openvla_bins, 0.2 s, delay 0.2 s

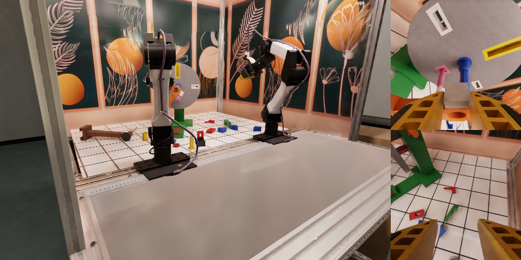R 279 -298 1222, -59 45 67, 67 -20 72, 46. L -136 -223 1118, 20 -9 97, 46 -87 -18, 26. Camera 328, 0 -96 -26

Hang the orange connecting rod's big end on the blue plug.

128 128 128 128 128 128 127 128 128 128 129 128 129 42
